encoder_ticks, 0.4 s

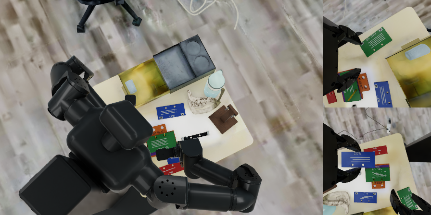R joints -78 -50 137 -135 22 41 46, 183 -172 100, -5 3 -100, 59 81 -1, 64. L joints -24 40 -101 -121 114 -48 73, 117 86 42, 0 0 -100, 68 -73 0, 92. Camera 9 -213 1981, 14 14 -98, 69 -72 0
1158,1475,3611,514,2295,2510,2576,64,1778,2505,901,676,3348,1504,2884,92

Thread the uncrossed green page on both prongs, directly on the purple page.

1230,1626,3558,531,2293,2637,2609,52,1831,2518,935,670,3358,1409,2853,92
